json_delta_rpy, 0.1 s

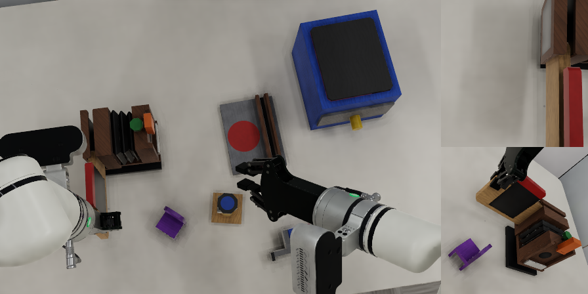R 317 -36 173, 51 61 -61, 77 0 64, 20. L 287 190 112, 4 0 -100, -2 -100 0, 11. Camera 168 24 921, 26 -4 -97, -14 -99 0

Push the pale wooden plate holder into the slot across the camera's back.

{"right": {"grip": 0.33}, "left": {"position": {"x": 1.7, "y": -0.2, "z": -1.6}, "rotation": {"roll": -0.1, "pitch": -1.2, "yaw": 0.4}, "grip": 0.00}}
